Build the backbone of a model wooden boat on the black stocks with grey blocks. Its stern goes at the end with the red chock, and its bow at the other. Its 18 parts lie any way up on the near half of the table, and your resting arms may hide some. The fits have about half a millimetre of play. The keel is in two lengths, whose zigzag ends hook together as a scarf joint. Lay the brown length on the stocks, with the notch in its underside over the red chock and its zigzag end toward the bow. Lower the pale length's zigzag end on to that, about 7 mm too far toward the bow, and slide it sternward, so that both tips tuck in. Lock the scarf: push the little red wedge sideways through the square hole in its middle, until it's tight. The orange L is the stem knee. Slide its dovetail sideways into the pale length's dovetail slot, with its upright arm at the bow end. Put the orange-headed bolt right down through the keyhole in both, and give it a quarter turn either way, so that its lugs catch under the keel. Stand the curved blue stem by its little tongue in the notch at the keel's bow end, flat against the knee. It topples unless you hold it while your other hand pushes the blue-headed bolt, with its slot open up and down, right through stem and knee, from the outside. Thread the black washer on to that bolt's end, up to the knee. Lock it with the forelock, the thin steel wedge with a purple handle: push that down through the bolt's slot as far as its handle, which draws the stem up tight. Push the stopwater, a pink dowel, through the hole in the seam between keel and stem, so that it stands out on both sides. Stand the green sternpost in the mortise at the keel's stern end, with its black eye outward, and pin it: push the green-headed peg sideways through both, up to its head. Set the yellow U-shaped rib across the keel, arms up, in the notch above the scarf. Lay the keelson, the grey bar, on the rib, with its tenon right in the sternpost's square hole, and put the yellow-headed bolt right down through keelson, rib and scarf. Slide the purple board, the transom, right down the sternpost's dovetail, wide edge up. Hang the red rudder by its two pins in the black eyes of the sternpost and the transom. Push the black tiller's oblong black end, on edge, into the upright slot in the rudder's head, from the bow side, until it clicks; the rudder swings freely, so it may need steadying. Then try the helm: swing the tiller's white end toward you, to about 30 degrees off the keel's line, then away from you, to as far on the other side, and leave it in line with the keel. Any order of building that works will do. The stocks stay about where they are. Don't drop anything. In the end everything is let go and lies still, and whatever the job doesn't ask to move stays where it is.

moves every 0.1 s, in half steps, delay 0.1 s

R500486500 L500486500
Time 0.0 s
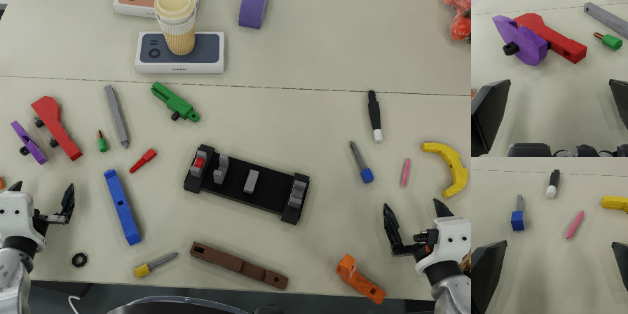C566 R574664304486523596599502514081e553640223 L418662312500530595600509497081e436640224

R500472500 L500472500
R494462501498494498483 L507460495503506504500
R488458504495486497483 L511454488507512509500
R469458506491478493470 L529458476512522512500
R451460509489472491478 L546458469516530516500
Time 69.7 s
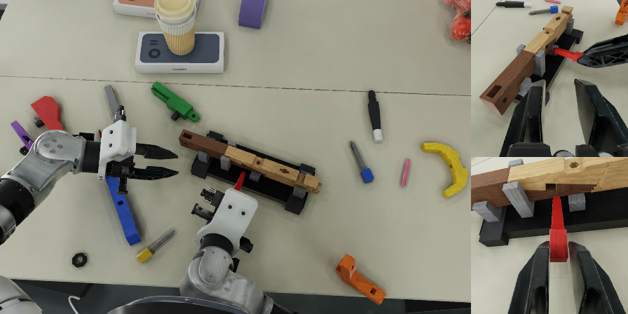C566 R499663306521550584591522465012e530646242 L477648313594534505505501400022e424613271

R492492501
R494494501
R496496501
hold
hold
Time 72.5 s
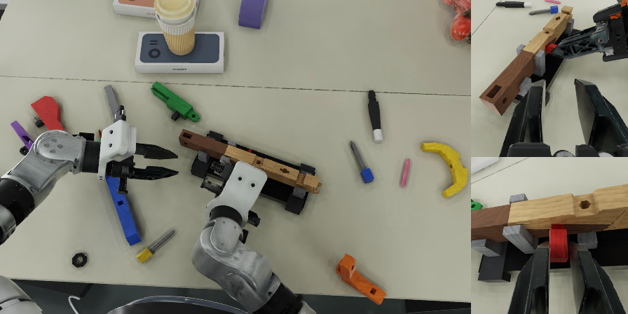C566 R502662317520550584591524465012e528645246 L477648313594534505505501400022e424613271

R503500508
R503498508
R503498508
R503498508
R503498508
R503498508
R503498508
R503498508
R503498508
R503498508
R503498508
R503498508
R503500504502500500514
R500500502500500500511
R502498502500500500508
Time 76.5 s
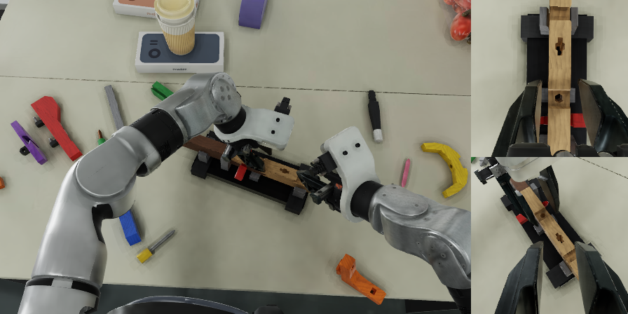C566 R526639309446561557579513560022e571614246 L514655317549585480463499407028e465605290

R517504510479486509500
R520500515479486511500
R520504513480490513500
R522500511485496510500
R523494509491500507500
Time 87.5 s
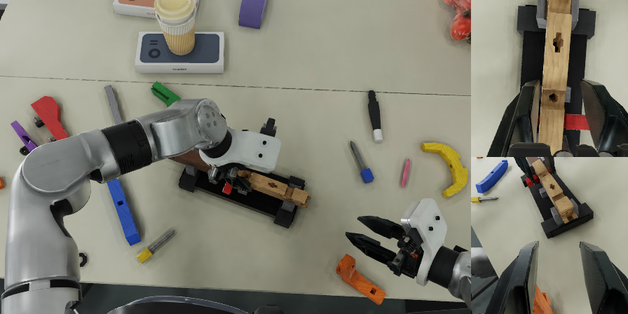C566 R545647286425539553564522574030e573610220 L506656308546587482469497405031e450601289

R536520442518494483500 L460456500507502493500
R534528441513492480500 L449456497509502493500
R530532441509492479500 L445458496509502493500
R523538450503492479500 L444464490507504493500
R516542457499490478500 L440470490507504493500
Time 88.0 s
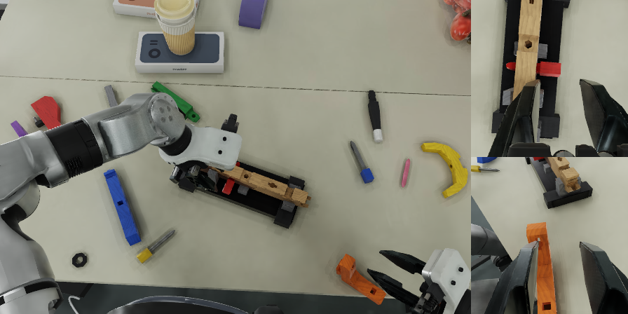C566 R552652275427542555562506578030e570611212 L492650306547587483471497404031e438597284

R511544462495490480500 L442474492507506493500
R506534469494494487500 L469480496507506495500
R499534476493496491500 L476480499507506495500
R496532482493496493500 L474482502507504495500
R494534485493496493500 L468482504509502495500
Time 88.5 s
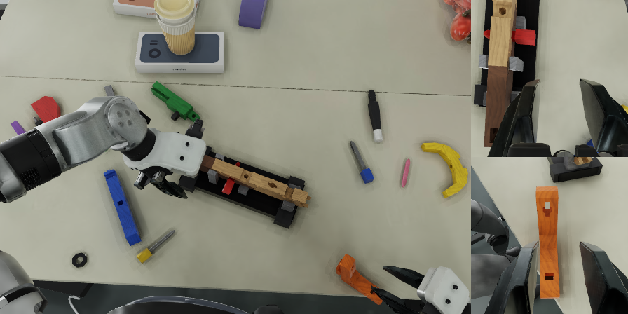C566 R553658271430549551559500581030e569612210 L480648304548586482470496405031e430595279

R494532485491496493500 L476482503509502495500
R496524486493496495500 L489484506509502495500
R496520486494498497500 L493484507508502497500e491504491
R496518488494498497500 L493486509508502497500
R494518489494498499500 L492480513510502497500
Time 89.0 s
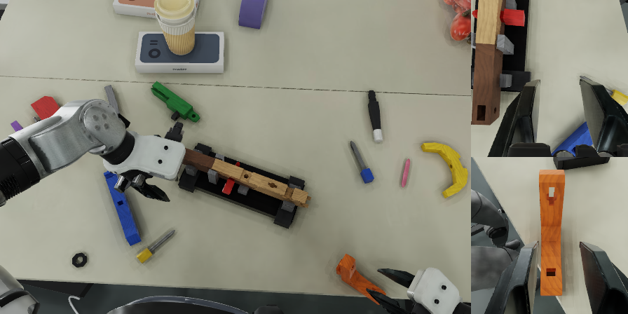C566 R553661271431552549557499582030e569614211 L475649302548586480469495405031e427595275

R492516489494498499500 L492478515511502494500
R492520489494500499500 L493480511509502495500
R492522489494498497500 L492482513509500495500
R492518489494498499500 L496482515509500495500
R494514489494498499500 L502484514509500495500
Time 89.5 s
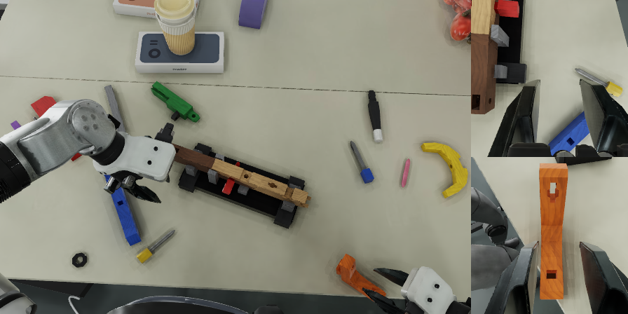C566 R552663271431554548556498583030e569614212 L472648301548586480469496405031e425595274

R498512488494500501500 L506484515509500495500
R498510488 L506484515510500497500
R498510486494500501500 L506484515510502497500
R496510486 L506484515510500497500
R497506490 L506486513510500497500
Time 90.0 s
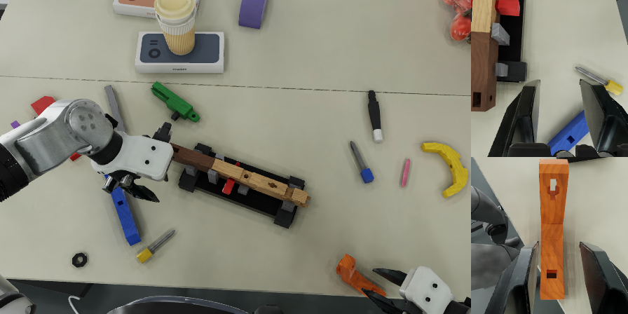C566 R552664271431554548557500582030e569615212 L472647302548586482469497405031e425595273

R497504494 L505490507506500497500
R499502496 L503494506
L503498504
hold
hold
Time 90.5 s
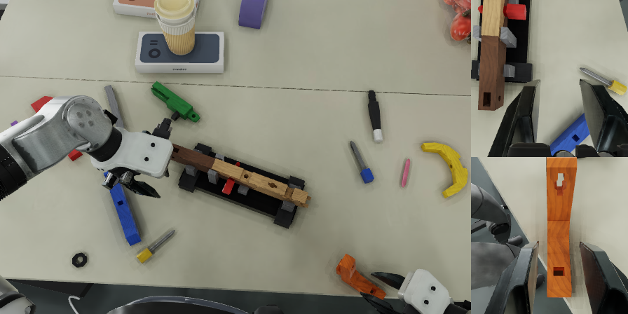C566 R551664270431554547557500582030e569615212 L473646303549586483468499405031e425595273

hold
R495510505
R489520508
R491518507
R493520505
R493518505
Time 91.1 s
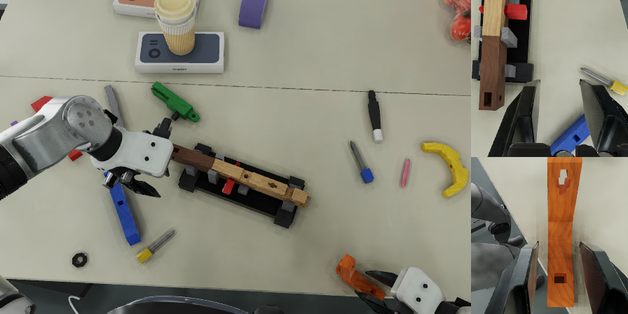C566 R550667271430555547556501583030e569617212 L473646303549586483468500405031e425595273

R491518507
R493516505
R493516505
R493516505
R495512505
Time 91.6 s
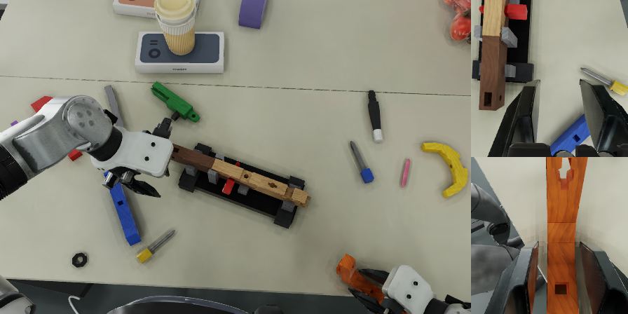C566 R548670272430555547556501583030e568619213 L473646303549586483468500405031e425595273

R497508505
R498506502
R498504502
hold
R499500504502500500478
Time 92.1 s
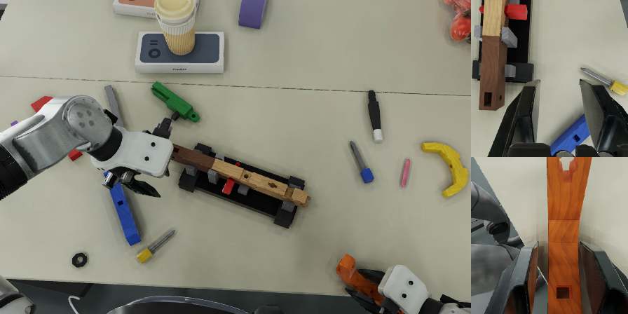C566 R548672272431555546556501583030e568620214 L473646303549586483468500405031e425595273

R499500504502500500478
R498500502502500500488
R498500502500500500490
R500500500500500500490
R500500500500500500490
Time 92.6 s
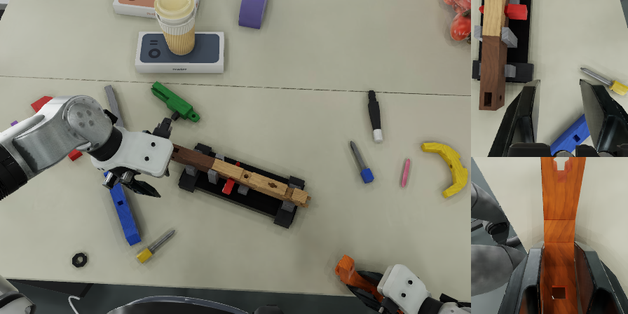C566 R547672273431555547556500583019e568619214 L473646303549586483468500405031e425595273

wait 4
R502486500 L506500501499498496495
R506472497 L510500503499494492495
R507456505497500494490 L525502509498488484487
R509448519498498488490 L540502513495482478489
R506444542495496478490 L557502520494478473485
R504442560492494473490 L568502527494474469491
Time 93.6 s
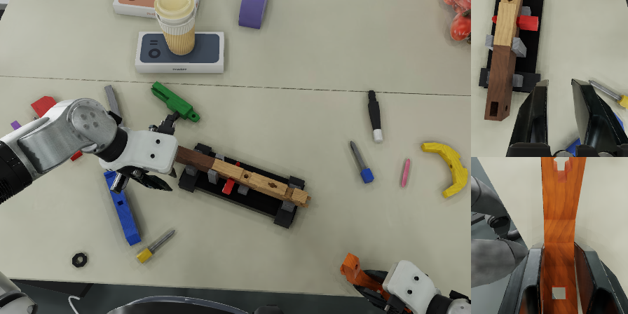C566 R549665274435562543554499584019e571612216 L479647305559580487476502403012e426597275

R503456550493496479490 L551502521495480476500
R501462552491498479490 L550502523495480478494
R500464559490498475490 L554506525495478476494
R499468553489496475490 L551506521495480476500
R498478547484498472490 L547508522495480478500
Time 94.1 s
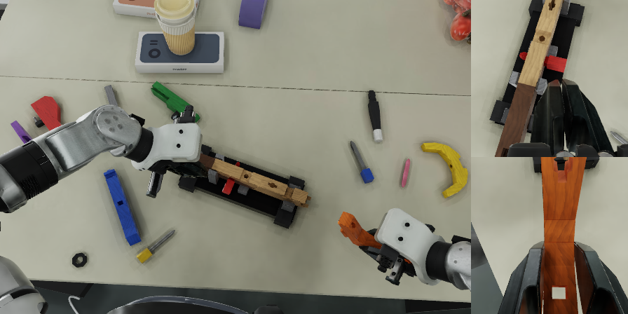C566 R550654288447576537548491587019e575605227 L492649310573568494491501400000e430602278

R497482549479496469490 L547510522497482478500
R501488536484498472490 L538508515498486482500
R504502530479498469490 L528508512498488486500
R503496540479496463490 L523510509498490488500
R492484560482494456490 L523514505497492490500
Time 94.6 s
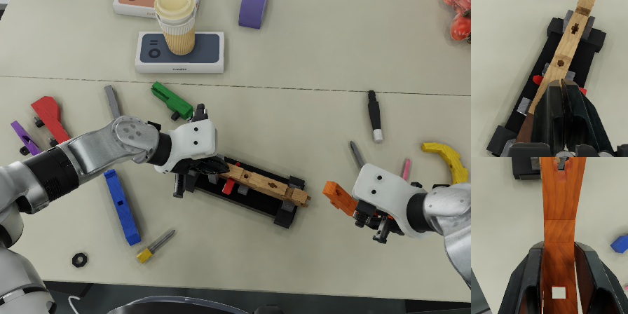C566 R545649299460588526539490592019e573605244 L499652313580560501501500400000e432607280

R499494551479498452490 L517510504499494492500
R496500543481498450490 L508508503499496494500
R490500542483496452490 L504508501
R485502536483496452490 L502508500
R482504533486496454490 L502506500
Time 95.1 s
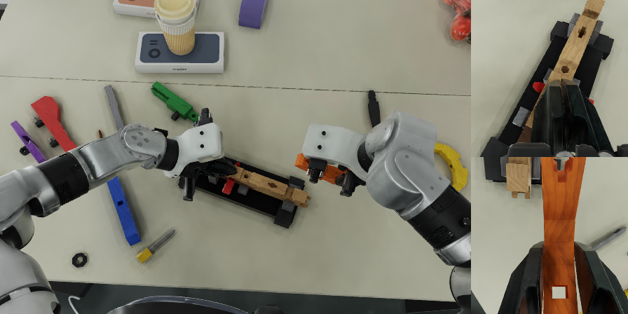C566 R540648309490599511527492596019e562602265 L501655314582557503504500400000e434610281

R495500523491500467490 L500504498
R496502517494500471490 L500506498
R490500514496498472490e451472529 L499506496
R482498515498496474490e448468529 L500506498
R489500506497500478490 L501506496
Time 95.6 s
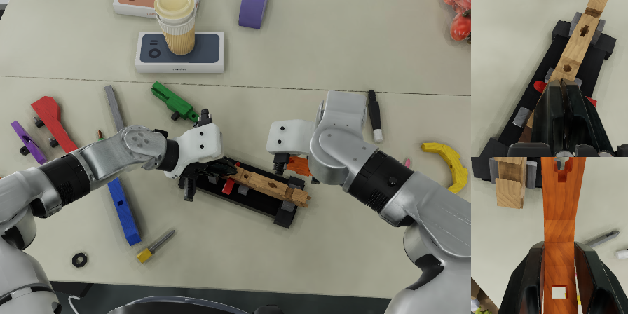C566 R535649312513599504520493598019e551599275 L501656314582557503504500400000e434611281

R492506501496500482490 L501508496
R491500505498500484490 L499508496
R493494507500500488490 L499506496
R495492507503500490490 L499508496
R497492506505500489490 L499512496
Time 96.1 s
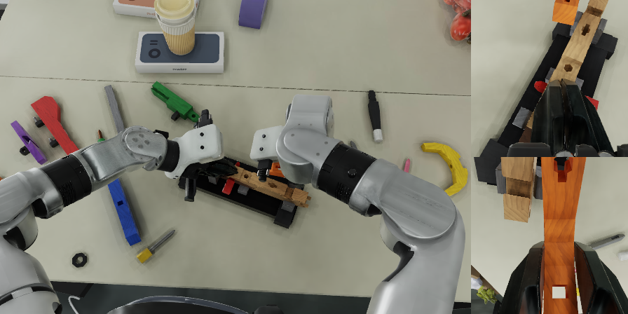C566 R533652310523597499518497598019e544597278 L501656314583556504504500400000e434611281

R497492508505498489490e478480505 L499510494
R497492510505498491490e480478505 L497510494
R499492506 L497510492
R499492506 L497508494
R499486510 L497508494
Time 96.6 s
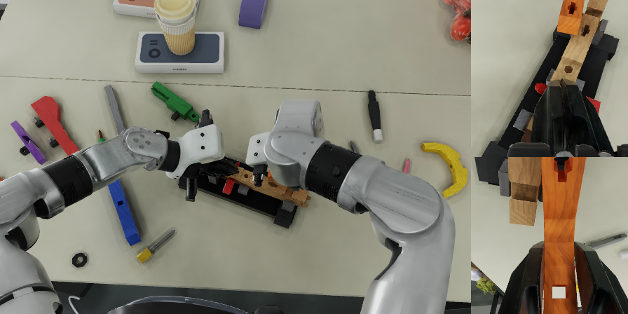C566 R533654310527596498517497598019e541596279 L502656314583556504504501400000e435612281

R499486510506502499490 L497508492
R497486510506502499490 L497508494
R499490508 L497508494
R499492506 L497508494
R500496502 L497508494
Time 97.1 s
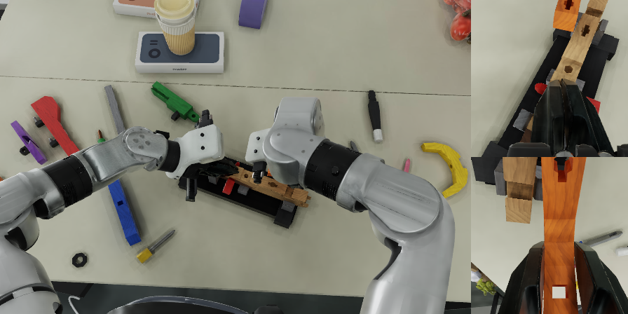C566 R533652311528596500518495598019e541595279 L502656314583556504504501400000e434612281

L497506496
L497506496
L497506496
L497506496
L499504496
L500504498
L500504498
L500504498
L500504498
hold
R500502500
hold
R500504498496500503490
R500504498
R499508496
R499510494496500503490
R499512492
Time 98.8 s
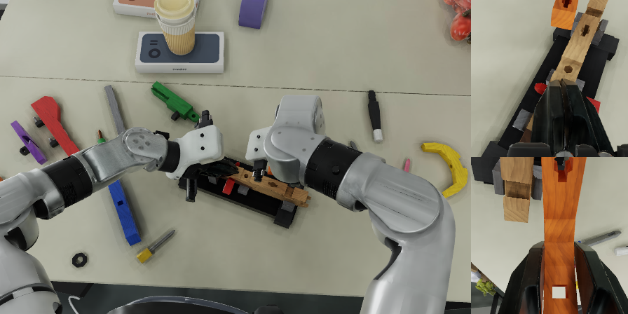C566 R533652311527596500518495598019e541595279 L502656314583555504504501400000e434612281

R497510492
R497510492e496494501
R497508492e496494501
R499508490
R499506492
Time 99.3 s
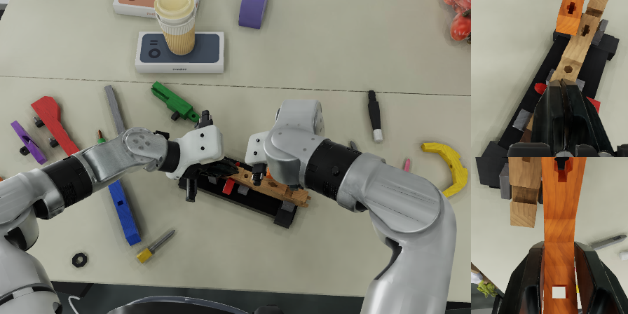C566 R532653310526597499518496598019e541595279 L502656314583555504504501400000e434612281

R497504494
R495504495498502500490
R495502497498504500490
R494502497498506500490
R497502496500506500490
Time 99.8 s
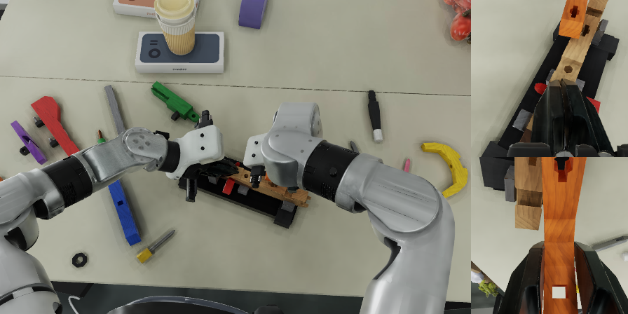C566 R532654309526596498519497598019e541595279 L502656314583555504504501400000e434612281

R497502494500506500490
R497502492500508502490
R497502492498510502490
R497504490498510502490
R496504488498512502490
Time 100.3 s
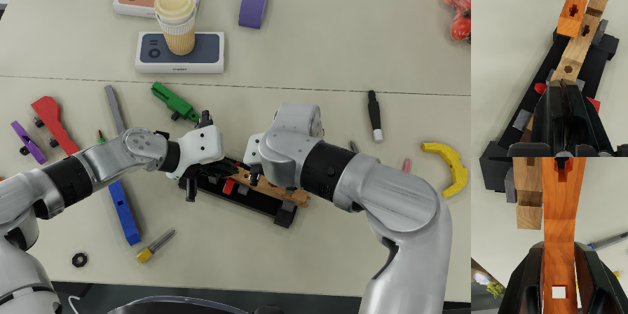C566 R532653309526596498525495597019e540595279 L502656314583555504504501400000e434612281

R494504489498512502490
R494504489498512502490
R494504489496512503490
R494504487496512503490
R494504487496508503490
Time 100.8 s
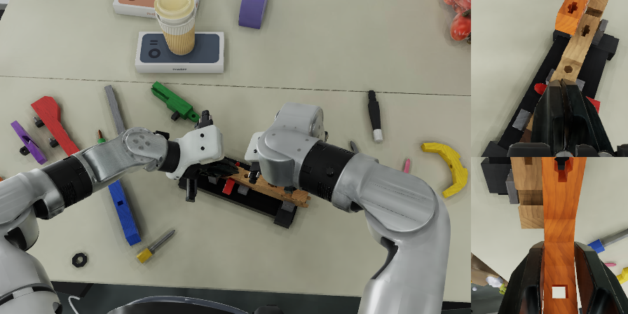C566 R532653307526596496534494594019e540595279 L502656314583555504504501400000e434612281

R494506487496506503490
R494506489
R495506491e494494501
R495506491e494494501
R494508489494500501490
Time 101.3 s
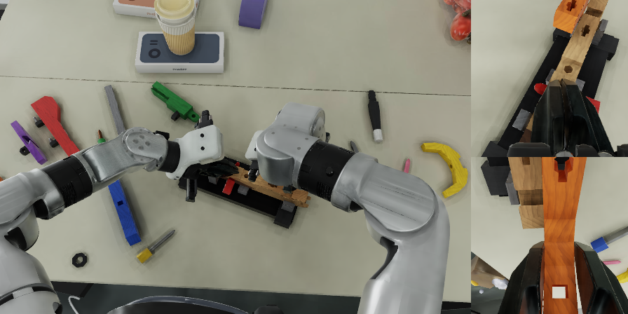C566 R532653307526597497537493593019e540595279 L502656314583555504504501400000e434612281

R494508489494498503490
R495506491
R495506493
R497506492
R497504492
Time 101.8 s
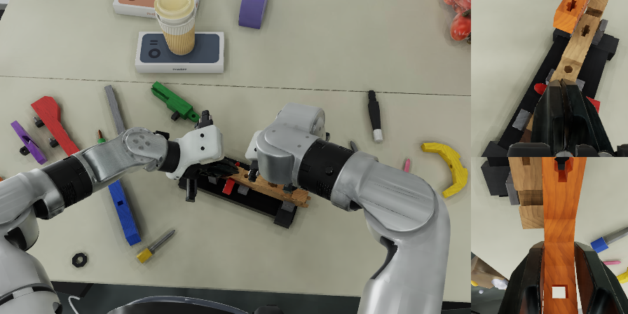C566 R532653307526597497537493593019e540594279 L502656314583555504504501400000e434612281

R497504492
R497504492
R497504492
R497504492
R497504492
R497504492
R497504492
R497504492
R497504492
R500504498
R501506504
R503506504
R503504510500500500490
R508502515
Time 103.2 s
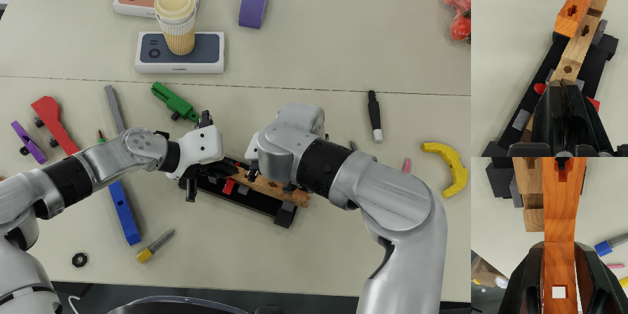C566 R532654307524597493537497593019e539595279 L502656314583555504504501400000e434612281

R509502519506498497490
R509502519507496495490
R509502519507496495490
R508502517507496495490
R508502517507494495490
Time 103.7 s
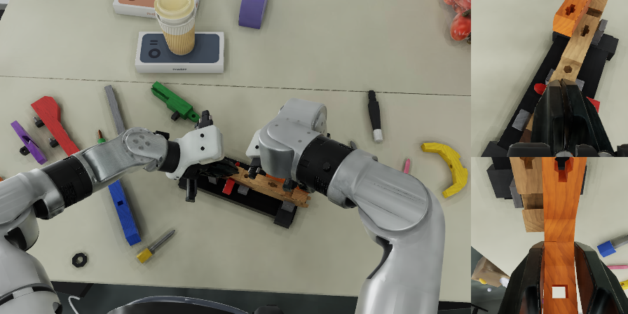C566 R532654307523597491540499592019e539595279 L502656314583555504504501400000e434612281

R508502517509494495490
R508502517509494495490
R506502517509494495490
R508502517509494495490
R508502517509494495490
R508502517509494495490
R508502517509494495490
R508502517509496495490
R508502517510496497490
R508502517510496497490
R509500521507490495490
R509500523507484495490
